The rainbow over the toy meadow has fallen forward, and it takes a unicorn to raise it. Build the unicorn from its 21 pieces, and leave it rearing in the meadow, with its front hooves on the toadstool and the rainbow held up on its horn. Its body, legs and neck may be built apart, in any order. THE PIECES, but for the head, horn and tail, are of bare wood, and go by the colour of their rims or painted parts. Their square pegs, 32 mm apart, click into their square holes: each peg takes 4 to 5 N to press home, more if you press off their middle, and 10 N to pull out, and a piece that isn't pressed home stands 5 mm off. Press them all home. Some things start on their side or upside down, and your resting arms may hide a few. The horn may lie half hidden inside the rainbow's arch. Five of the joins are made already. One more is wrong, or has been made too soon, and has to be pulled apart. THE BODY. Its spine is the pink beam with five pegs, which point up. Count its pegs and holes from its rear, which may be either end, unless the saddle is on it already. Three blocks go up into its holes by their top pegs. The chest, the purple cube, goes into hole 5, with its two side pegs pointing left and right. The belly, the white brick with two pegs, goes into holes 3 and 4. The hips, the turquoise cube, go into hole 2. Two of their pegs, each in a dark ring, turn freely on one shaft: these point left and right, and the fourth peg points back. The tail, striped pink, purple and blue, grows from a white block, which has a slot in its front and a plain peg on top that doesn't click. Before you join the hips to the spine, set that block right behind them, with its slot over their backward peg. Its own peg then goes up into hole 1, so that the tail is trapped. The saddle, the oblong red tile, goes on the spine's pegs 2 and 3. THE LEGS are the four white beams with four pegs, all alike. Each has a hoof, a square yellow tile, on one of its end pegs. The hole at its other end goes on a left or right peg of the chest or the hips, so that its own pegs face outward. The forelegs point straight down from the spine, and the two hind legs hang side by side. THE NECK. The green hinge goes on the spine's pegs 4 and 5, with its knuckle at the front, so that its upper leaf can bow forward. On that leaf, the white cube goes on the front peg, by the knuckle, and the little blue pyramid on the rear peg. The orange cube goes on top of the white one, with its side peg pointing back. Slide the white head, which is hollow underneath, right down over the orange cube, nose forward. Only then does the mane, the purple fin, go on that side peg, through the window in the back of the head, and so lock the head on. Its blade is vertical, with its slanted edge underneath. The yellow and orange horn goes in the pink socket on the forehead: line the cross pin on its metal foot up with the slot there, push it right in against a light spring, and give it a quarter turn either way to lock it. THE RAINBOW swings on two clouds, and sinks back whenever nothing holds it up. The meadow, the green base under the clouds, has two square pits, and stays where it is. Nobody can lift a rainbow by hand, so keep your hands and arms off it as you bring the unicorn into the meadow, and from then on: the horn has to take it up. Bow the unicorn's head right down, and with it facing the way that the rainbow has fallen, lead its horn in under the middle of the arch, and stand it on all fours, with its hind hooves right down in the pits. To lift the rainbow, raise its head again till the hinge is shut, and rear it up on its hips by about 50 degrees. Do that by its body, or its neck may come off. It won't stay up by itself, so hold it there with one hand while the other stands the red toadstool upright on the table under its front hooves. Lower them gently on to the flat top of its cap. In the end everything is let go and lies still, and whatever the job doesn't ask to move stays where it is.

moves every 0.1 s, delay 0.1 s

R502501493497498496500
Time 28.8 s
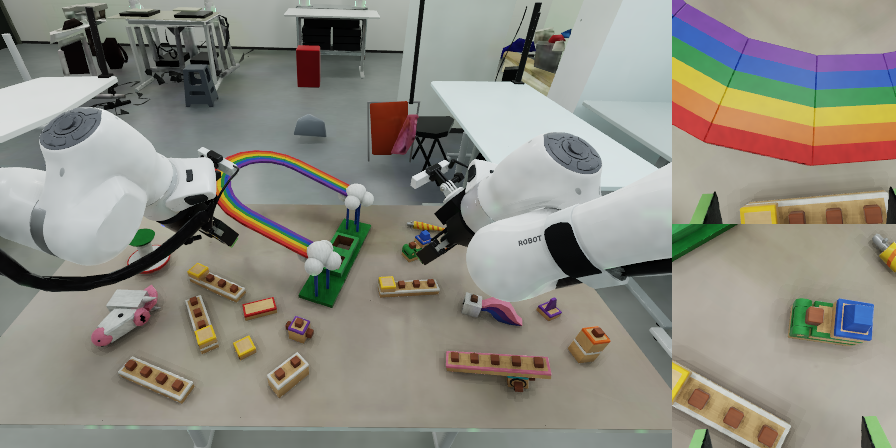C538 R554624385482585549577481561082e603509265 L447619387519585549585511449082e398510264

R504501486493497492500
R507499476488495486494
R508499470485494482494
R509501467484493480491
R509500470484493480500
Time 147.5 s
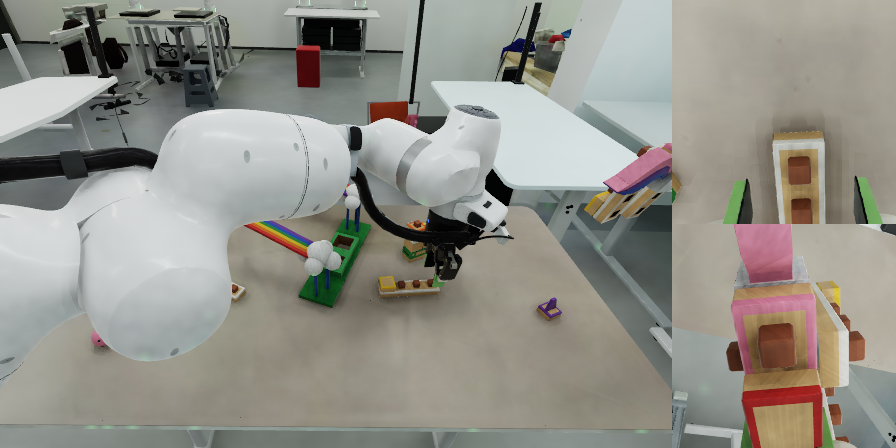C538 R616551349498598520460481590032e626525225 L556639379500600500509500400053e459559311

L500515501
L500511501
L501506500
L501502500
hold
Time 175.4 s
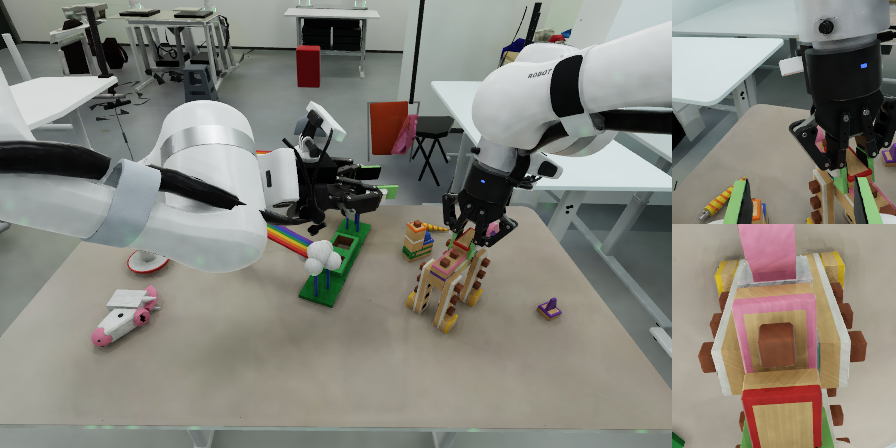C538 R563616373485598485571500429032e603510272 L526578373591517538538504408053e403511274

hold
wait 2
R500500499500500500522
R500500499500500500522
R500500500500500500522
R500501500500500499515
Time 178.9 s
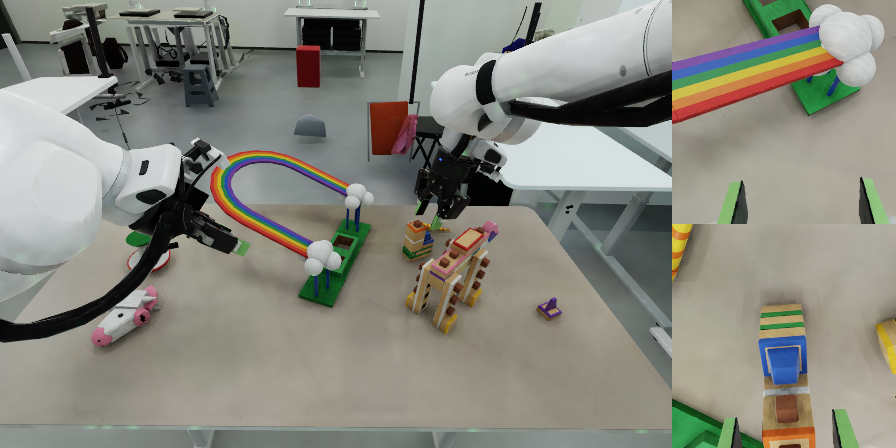C538 R555625408478597488546499411054e595519305 L460604362551578536569488429058e386516239

L444523488487492514505
L442523488487492514505
L443522487487492514505
L443521487487492514500
L444521488486492514500
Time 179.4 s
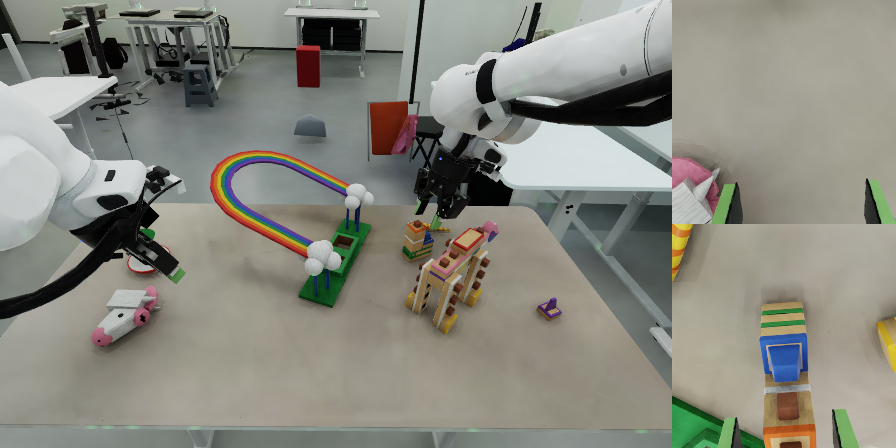C538 R555625408478597488546500411054e595519305 L431616356525594521581492442063e397518232

L443521489486492514500
L447522490487493514500
L450523490488493513500
L472520493493496507500
L490516498498499502500
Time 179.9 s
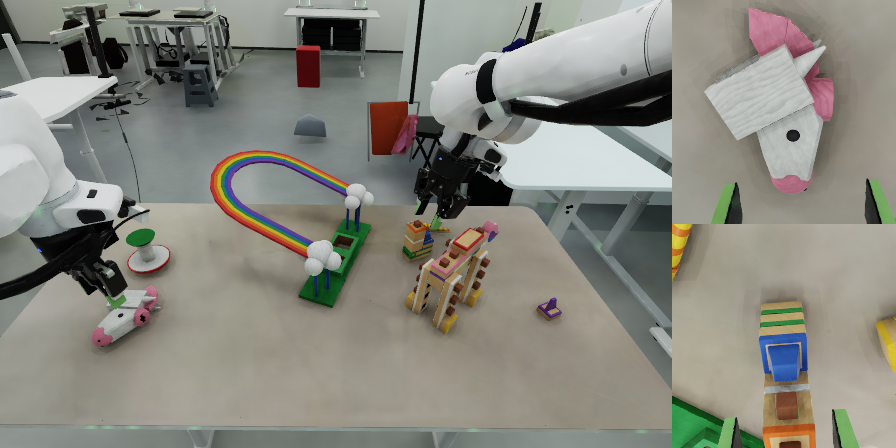C538 R555625408478597488546500411054e595519305 L404627350501600501589500455064e405515240

L502508499
L500504498
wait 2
L500501498
L500501498
hold
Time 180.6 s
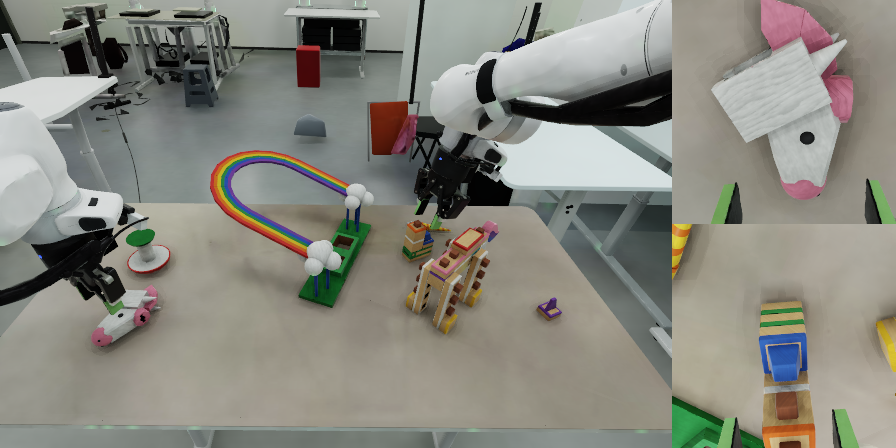C538 R555625408478597488546500411054e595519305 L403630350500600501589500455064e406514242

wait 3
R496516498
R493531497
R491537498
R492529499
R495514499
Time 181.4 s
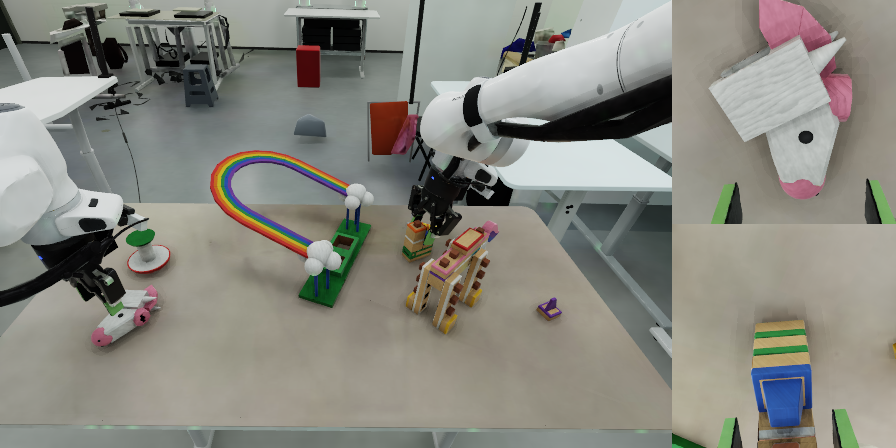C538 R552636407478597488546499411054e593521308 L403630350500600501589500455064e406514242

R497509499
R498505501
R499502501
hold
hold
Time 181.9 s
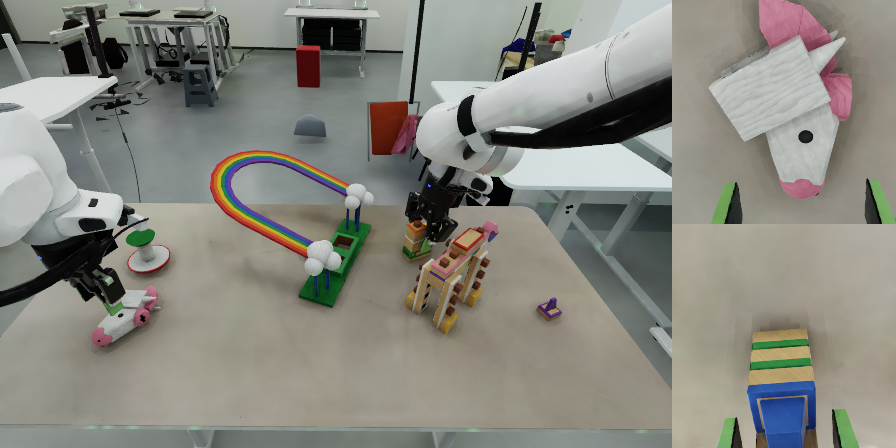C538 R551639406478597488546499411054e593522309 L403630350500600501589500455064e406514242

hold
R500500501500501500460
R500500501500501500460
R500500500500500500460
R499500500500500500460
R500500500500500500463
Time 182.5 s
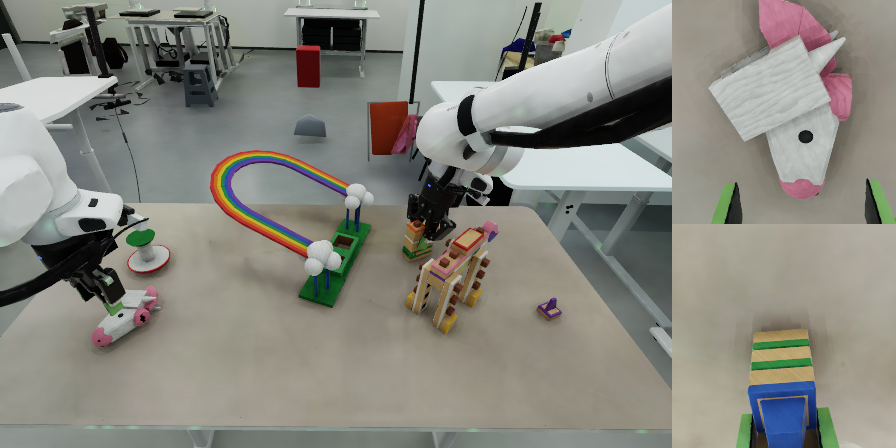C538 R551639406478597488546500411036e593522309 L403630350500600501589500455064e406514242

R500500500500500500463
R500490500500500500463
R500479500
R500458495500499500490
R501447491500497500490
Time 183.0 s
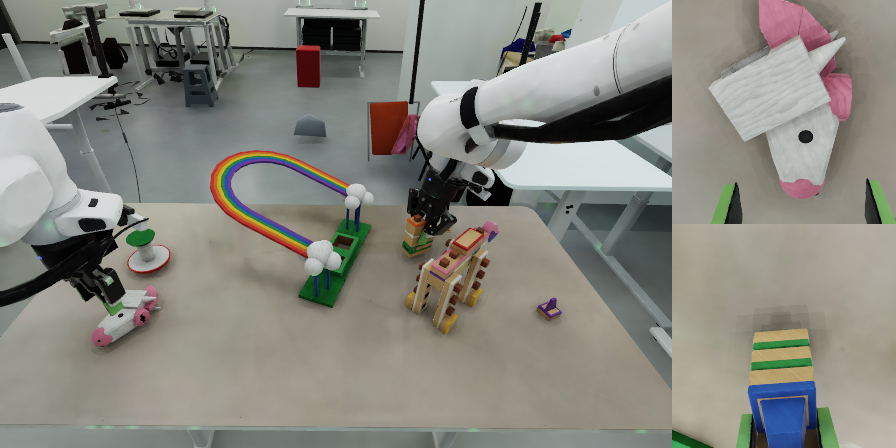C538 R551633406477597489546500411036e593520306 L403630350500600501589500455064e406514242

R500440484499494500490
R500441480499492499490
R500444476499491499490
R499445472500491499490
R498460459500490499490
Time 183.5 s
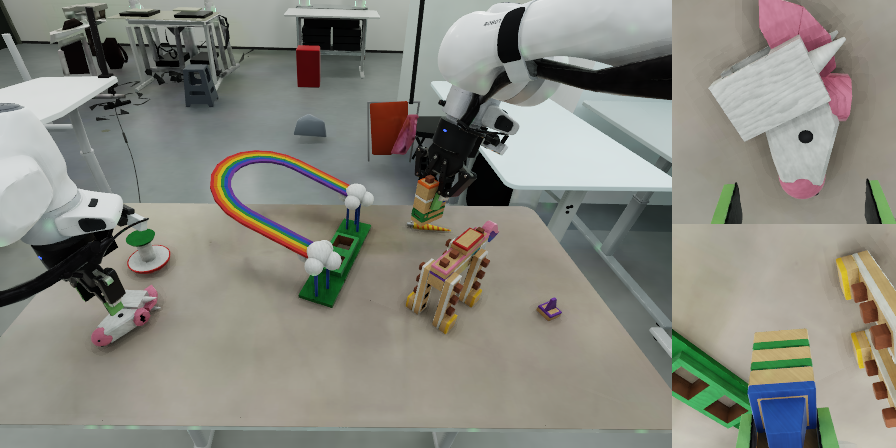C538 R550603397479597486557500418036e597514292 L403630350500600501589500455064e406514242

R498473448500490499490
R497492438500491500490
R498499437500492500490
R498507458500495500490
R499511482
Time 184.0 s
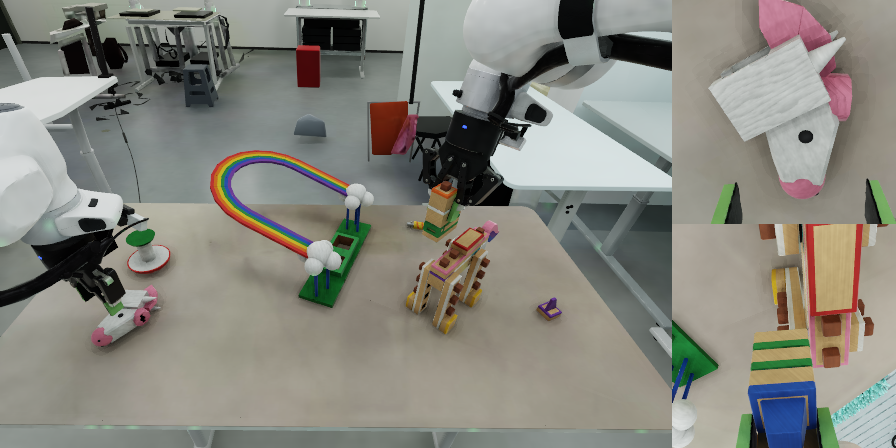C538 R549593372482597482569499427036e602510272 L403630350500600501589500455064e406514242

R500509500
R500504500
R500498500
hold
hold
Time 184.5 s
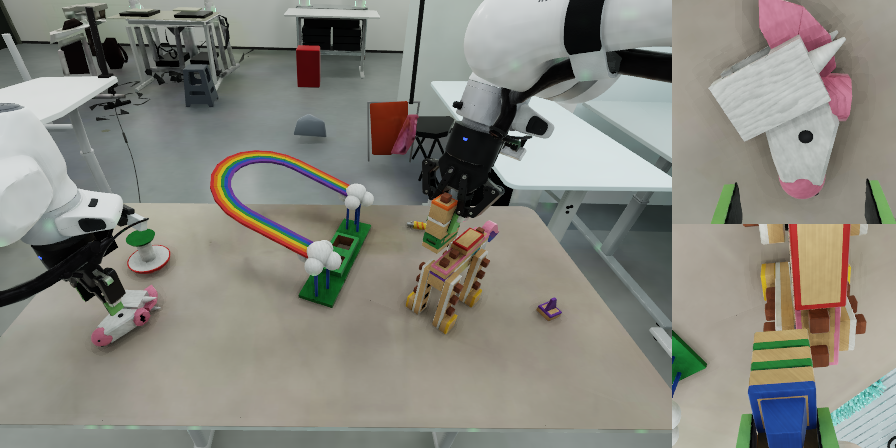C538 R548596368482597482570500428036e603509267 L403630350500600501589500455064e406514242

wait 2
R509501491
R518503483
R515503486
R505503496
R498504503
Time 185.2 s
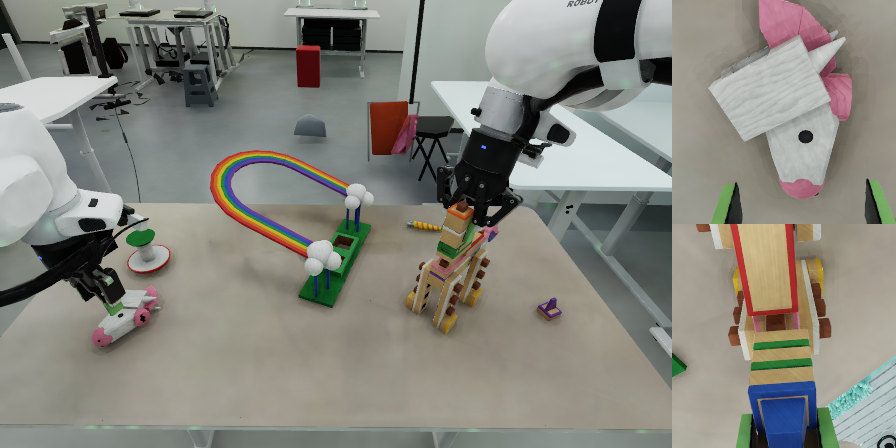C538 R553597363482597482570500428036e605510262 L403630350500600501589500455064e406514242

R499505502
R500502501
R500503501
R500505501
R500507501
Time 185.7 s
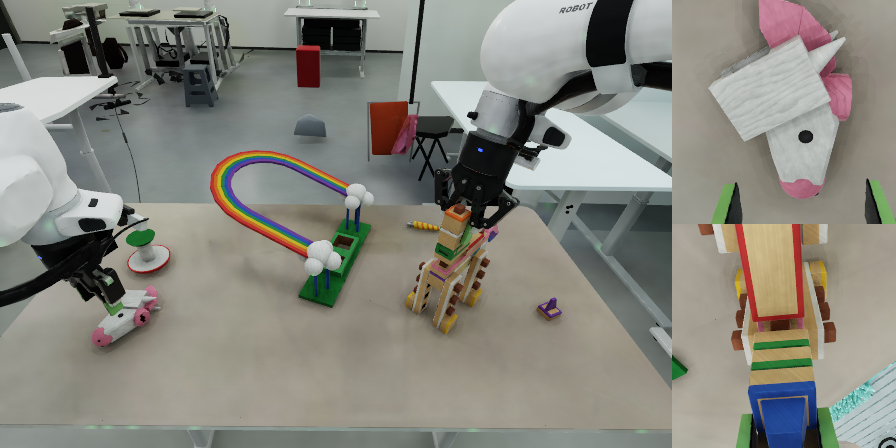C538 R553598363482597482570499428036e605509263 L403630350500600501589500455064e406514242

R500505501
R500502502
R500501502
hold
R500503501
R500504501
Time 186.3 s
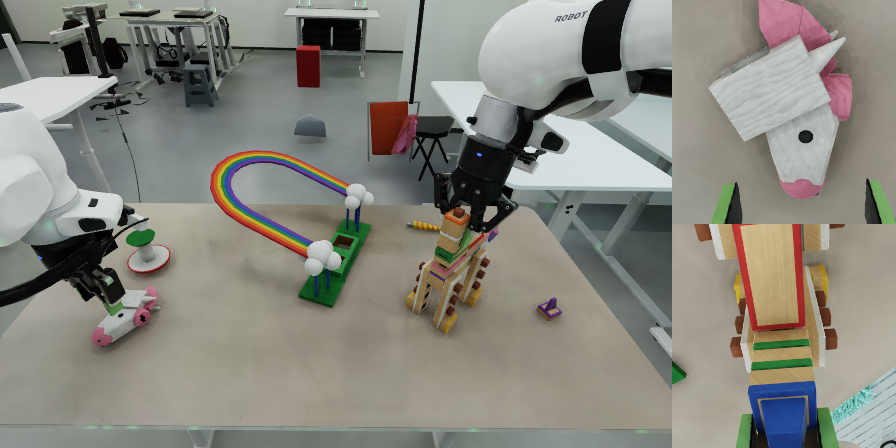C538 R553600363482597482570499428036e605509264 L403630350500600501589500455064e406514242

R500506501
R500506501
R500505501
R500502501
hold
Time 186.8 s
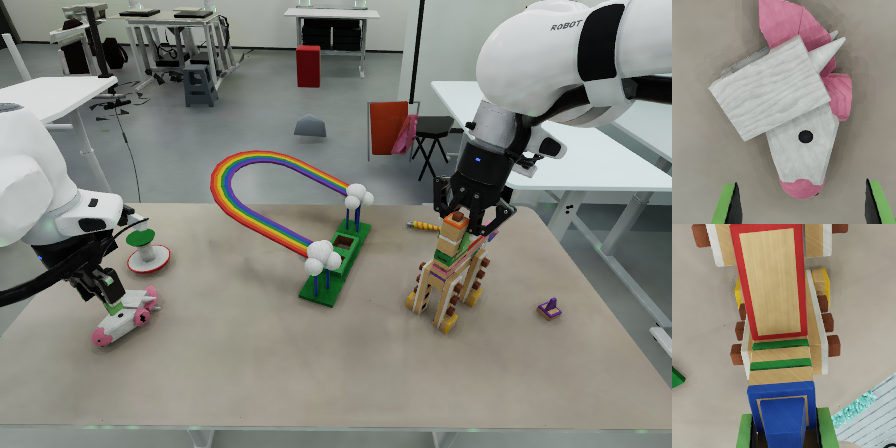C538 R553602364482597482570500428036e604509264 L403630350500600501589500455064e406514242

hold
R500503499
R501506498
R501508497
R501511496499500499490
R502512495
R502513495498500499490
R502511496
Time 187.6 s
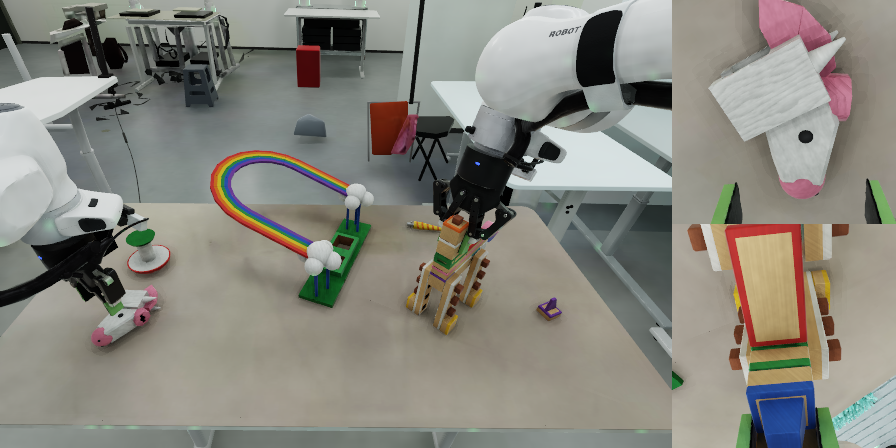C538 R554603363482597482570500428036e604509264 L403630350500600501589500455064e406514242

R502511496
R502511496
R502511496
R501505499500500499490
R499500502501501500490
R499500502
R499500502
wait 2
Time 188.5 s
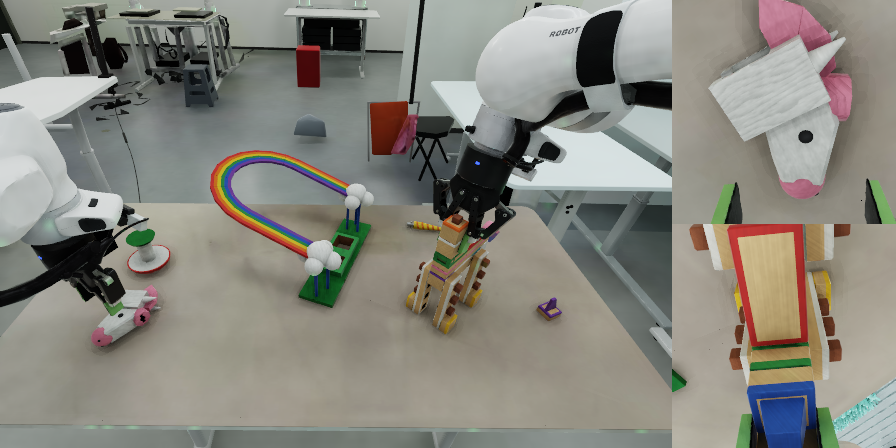C538 R553603364482597483569500428036e604509264 L403630350500600501589500455064e406514242

R500500500501500500522
R500500500501500500522
R500500500500500500522
R500501499500500500515
R502491502500500500506
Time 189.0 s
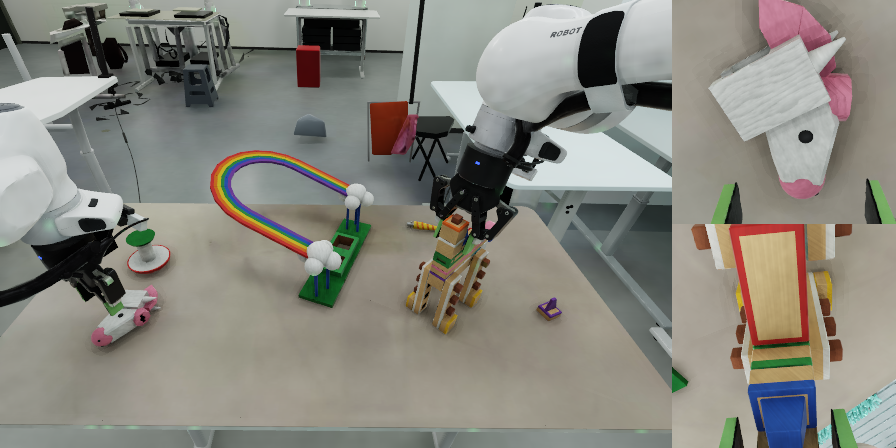C538 R553603364482597483569501428056e605509263 L403630350500600501589500455064e406514242

R504480504
R507466505
R509461506
R506476504
R503493501
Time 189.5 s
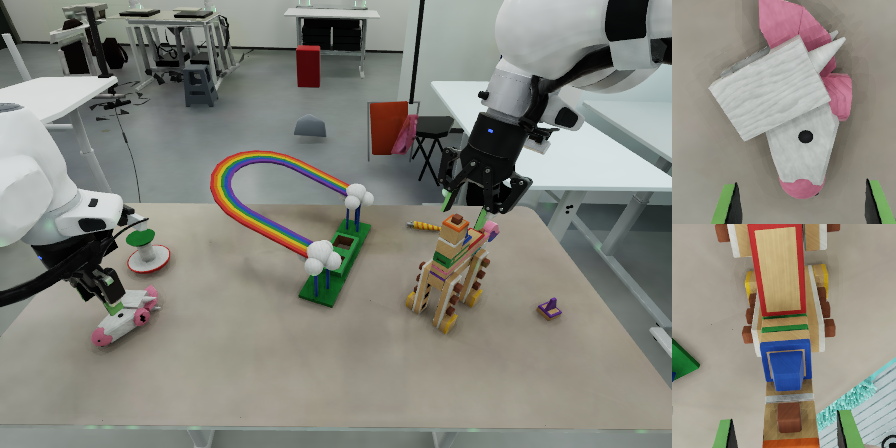C538 R555592366481597484569502428059e605510263 L403630350500600501589500455064e406514242

R501504499
hold
hold
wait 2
L500516500
L500532500
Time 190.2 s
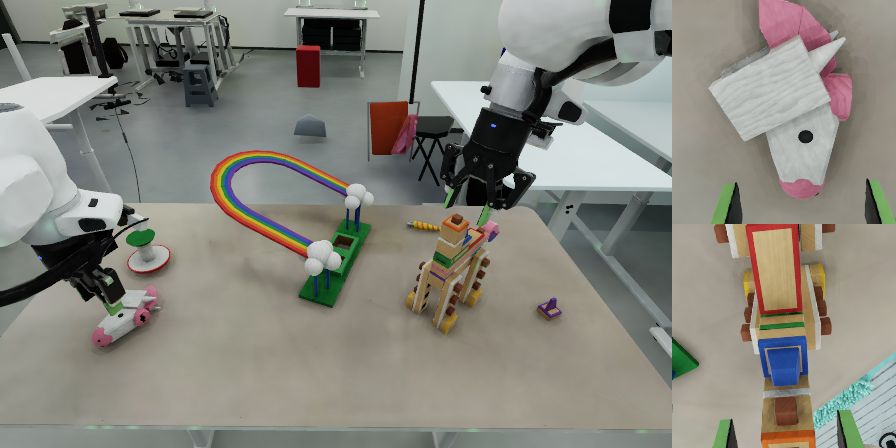C538 R556590366481597483569501428059e605510263 L403630350500600501589500455064e406514242

L500538501
L500530503
L500516502
L501511501
L501505501
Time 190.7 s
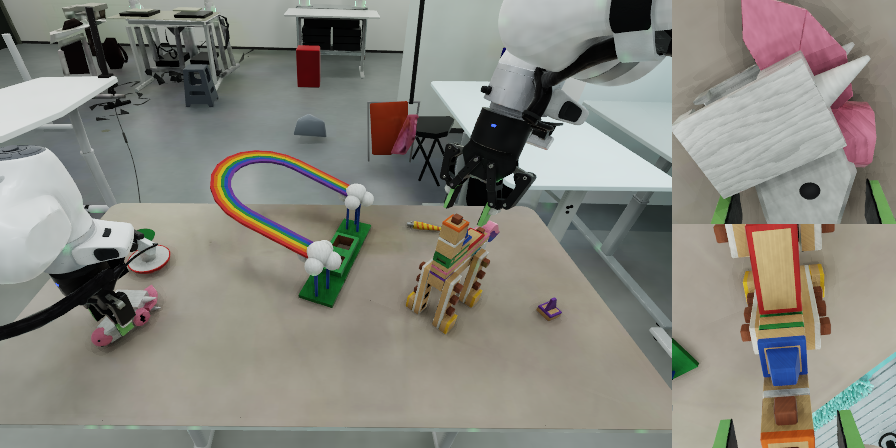C538 R556590366481597483569501428059e605510263 L403644350500600500589500455064e405511253

L501502501
hold
hold
R519500507500505500500 L500501501500500500460
R539500513500510500500 L500501501500500500460
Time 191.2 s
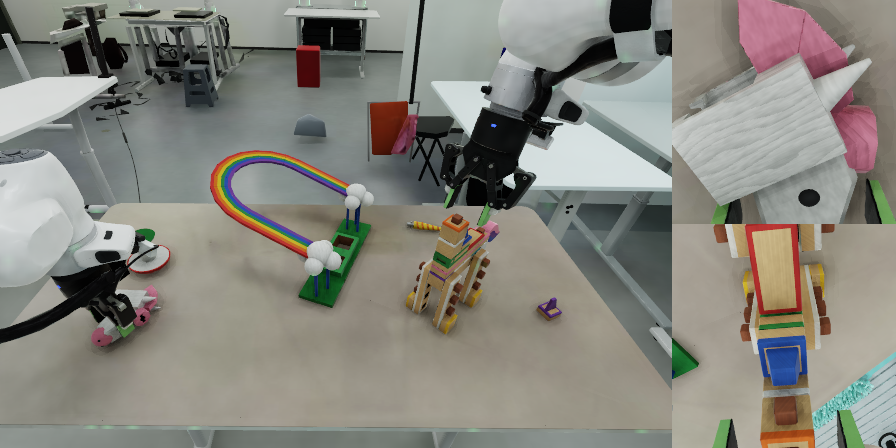C538 R556590366481597483569501428059e605510263 L403645350500600501589500455064e405511254

R551501516500513501500 L500501501500500500460
R546501514500512500500 L500500501500500500460
R543501514500512500500 L500499501499500500460
R544501516500512500500 L500500500499500500460
R527501510500507500500 L500489500500500500460
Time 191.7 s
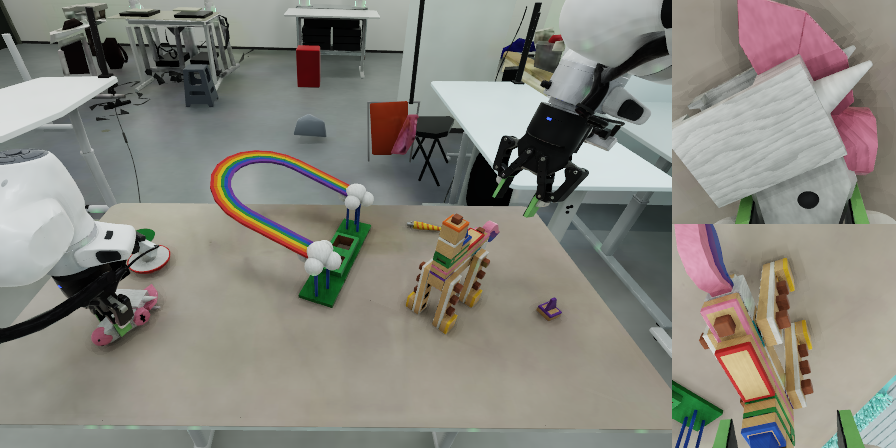C538 R581590374478597488550501413059e607510262 L403645350500600500589500455043e405511254

R506501504 L500479500500500501460
R494500500 L512464499498502497490
L524459499496503492490
R502500501 L543463500493506485490
L552471499492507482490
